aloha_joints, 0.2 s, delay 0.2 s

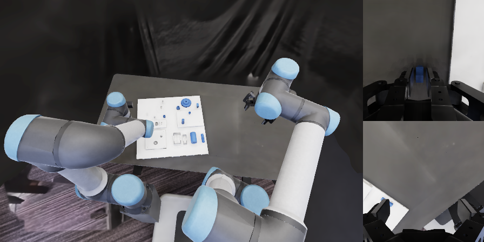R joints -204 -116 116 -90 -89 18, 334 -250 306, 0 2 -100, -68 -73 -1, 85. L joints -184 -87 142 -145 -90 -14, 353 359 29, 0 0 -100, 17 -99 0, 18. Camera -151 37 1080, 48 3 -87, 8 -100 1
[-3.210, -1.519, 2.486, -2.535, -1.566, -0.241, 0.21, -3.564, -2.026, 2.030, -1.570, -1.556, 0.320, 1.00]

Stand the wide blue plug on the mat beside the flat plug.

[-3.210, -1.576, 2.465, -2.456, -1.566, -0.241, 0.31, -3.564, -2.026, 2.030, -1.570, -1.556, 0.320, 1.00]
